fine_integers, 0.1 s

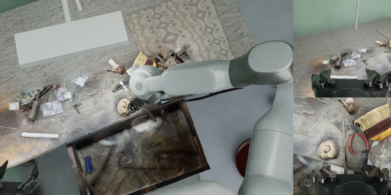R 428 -76 56, 6 4 -100, 42 -91 -1, 89. L 295 331 224, 78 -22 -58, -27 -96 1, 89. Camera 118 -10 1330, 25 -6 -97, -24 -97 0
42841,-7641,5616,-30402,-6771,-1004,8940,29464,33148,22413,26543,-3540,13689,8940

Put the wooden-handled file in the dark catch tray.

42268,-7314,5204,-30429,-6947,-820,8940,29465,33148,22413,26543,-3540,13690,8940
